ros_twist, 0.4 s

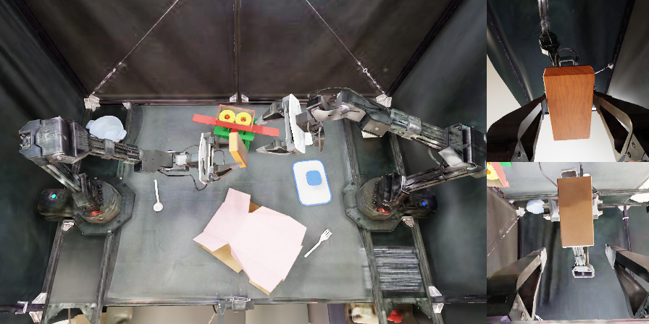R 75 -55 358, 1 77 -64, -100 1 0, 72. L 70 5 267, -1 -97 24, 100 -1 1, 55. Camera -308 4 1033, 42 -2 -91, -2 -100 1

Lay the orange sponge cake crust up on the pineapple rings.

right_twist: {linear: {x: -0.023, y: 0.049, z: -0.055}, angular: {x: 0.03, y: -0.02, z: 0.01}}
right_gripper: {position: 0.073}
left_twist: {linear: {x: 0.000, y: 0.003, z: 0.005}, angular: {x: -0.02, y: 0.00, z: 0.00}}
left_gripper: {position: 0.014}
